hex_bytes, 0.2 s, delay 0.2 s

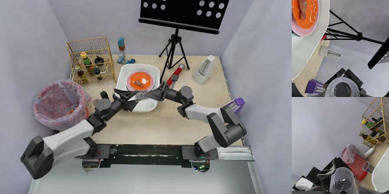R 1 716 411, -95 -15 28, 2 86 51, 73. L -47 725 407, 65 13 75, -10 -96 25, 58. Camera 954, 0 87 49, 100 0 0

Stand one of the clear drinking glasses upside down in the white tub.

7FD8027FE800800800011800800800800800800C2E
